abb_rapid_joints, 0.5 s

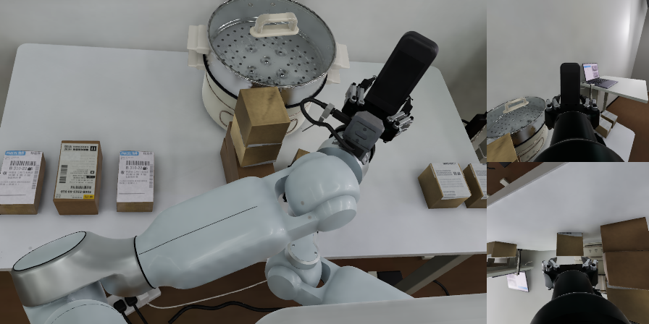R joints -53 73 -25 89 -148 -6 -72, 517 -143 76, 89 -37 -28, 39 92 0, 82. L joints 24 -73 37 -112 -48 26 -38, 505 -201 355, 75 -64 -17, -65 -76 0, 62. Camera 8 202 915, 52 -19 -83, -11 -98 16
T_ROB_R: MoveAbsJ [-53.2,72.6,-24.8,88.7,-147.6,-6.2,-71.9], vmax, fine, tool0;
T_ROB_R: g_MoveTo 82.3;
T_ROB_L: MoveAbsJ [24.2,-73.1,36.6,-112.1,-48.2,25.5,-38.2], vmax, fine, tool0;
T_ROB_L: g_MoveTo 62.0;

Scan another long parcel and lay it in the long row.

T_ROB_R: MoveAbsJ [-53.3,73.5,-25.2,85.5,-147.9,-8.5,-70.9], vmax, fine, tool0;
T_ROB_R: g_MoveTo 83.4;
T_ROB_L: g_MoveTo 21.3;
